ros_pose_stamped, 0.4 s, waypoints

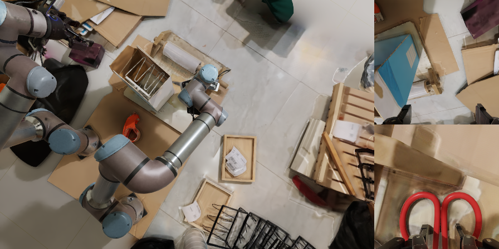R 658 124 36, -11 13 -99, -78 -62 0, 40. L 372 450 427, 49 1 -87, -3 100 0, 88. Camera 453 -96 1204, 5 7 -100, 82 -57 0
right_pose: {position: {x: 0.6579, y: 0.1244, z: 0.0358}, orientation: {x: -0.898, y: 0.432, z: 0.078, w: 0.036}}
right_gripper: {position: 0.0398}
left_pose: {position: {x: 0.3723, y: 0.4504, z: 0.4269}, orientation: {x: -0.013, y: 0.968, z: 0.002, w: 0.252}}
left_gripper: {position: 0.0876}

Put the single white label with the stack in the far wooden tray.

right_pose: {position: {x: 0.6369, y: 0.0954, z: 0.1054}, orientation: {x: -0.875, y: 0.482, z: 0.052, w: 0.023}}
right_gripper: {position: 0.0797}
